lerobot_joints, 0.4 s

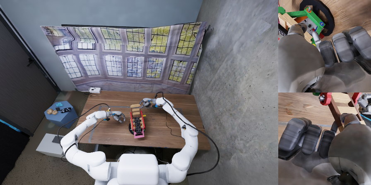R joints 10 -42 -69 -82 33 -16 38, 610 0 236, -47 63 -62, -86 -14 50, 10, tips -48 -158 229, -46 -175 228, -23 -147 130, -4 -151 127, 16 -156 123. L joints 0 70 79 -89 -27 -17 -32, 486 162 147, -50 -48 -72, 86 -28 -42, 20, tips -66 152 222, -66 180 222, -30 149 127, -9 149 125, 11 154 120. Camera -87 5 1293, 65 0 -76, 2 -100 1
{"right_j1.pos": 10.2, "right_j2.pos": -41.9, "right_j3.pos": -69.4, "right_j4.pos": -81.8, "right_j5.pos": 33.2, "right_j6.pos": -16.4, "right_j7.pos": 37.9, "right_grip.pos": 10, "right_thumb_x.pos": -47.8, "right_thumb_y.pos": -158.5, "right_thumb_z.pos": 228.7, "right_index_x.pos": -46.4, "right_index_y.pos": -174.7, "right_index_z.pos": 228.4, "right_middle_x.pos": -22.7, "right_middle_y.pos": -147.1, "right_middle_z.pos": 130.1, "right_ring_x.pos": -4.3, "right_ring_y.pos": -151.3, "right_ring_z.pos": 127.4, "right_little_x.pos": 15.7, "right_little_y.pos": -155.9, "right_little_z.pos": 123.4, "left_j1.pos": -0.3, "left_j2.pos": 70.1, "left_j3.pos": 78.6, "left_j4.pos": -89.4, "left_j5.pos": -26.7, "left_j6.pos": -17.5, "left_j7.pos": -31.6, "left_grip.pos": 20, "left_thumb_x.pos": -66.1, "left_thumb_y.pos": 151.7, "left_thumb_z.pos": 221.6, "left_index_x.pos": -65.8, "left_index_y.pos": 179.6, "left_index_z.pos": 221.9, "left_middle_x.pos": -30.1, "left_middle_y.pos": 148.9, "left_middle_z.pos": 127.2, "left_ring_x.pos": -9.2, "left_ring_y.pos": 149.2, "left_ring_z.pos": 124.9, "left_little_x.pos": 10.5, "left_little_y.pos": 154.3, "left_little_z.pos": 120.2}

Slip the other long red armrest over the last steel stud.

{"right_j1.pos": 7.6, "right_j2.pos": -43.5, "right_j3.pos": -69.1, "right_j4.pos": -82.3, "right_j5.pos": 29.1, "right_j6.pos": -1.8, "right_j7.pos": 37.0, "right_grip.pos": 0, "right_thumb_x.pos": -47.9, "right_thumb_y.pos": -158.1, "right_thumb_z.pos": 228.8, "right_index_x.pos": -46.3, "right_index_y.pos": -174.5, "right_index_z.pos": 228.4, "right_middle_x.pos": -22.7, "right_middle_y.pos": -147.1, "right_middle_z.pos": 130.1, "right_ring_x.pos": -4.2, "right_ring_y.pos": -151.2, "right_ring_z.pos": 127.5, "right_little_x.pos": 15.7, "right_little_y.pos": -155.9, "right_little_z.pos": 123.4, "left_j1.pos": -0.3, "left_j2.pos": 70.1, "left_j3.pos": 78.6, "left_j4.pos": -89.4, "left_j5.pos": -26.7, "left_j6.pos": -17.5, "left_j7.pos": -31.6, "left_grip.pos": 21, "left_thumb_x.pos": -66.2, "left_thumb_y.pos": 151.7, "left_thumb_z.pos": 221.6, "left_index_x.pos": -65.8, "left_index_y.pos": 179.7, "left_index_z.pos": 221.9, "left_middle_x.pos": -30.1, "left_middle_y.pos": 148.9, "left_middle_z.pos": 127.2, "left_ring_x.pos": -9.2, "left_ring_y.pos": 149.2, "left_ring_z.pos": 124.9, "left_little_x.pos": 10.5, "left_little_y.pos": 154.3, "left_little_z.pos": 120.2}
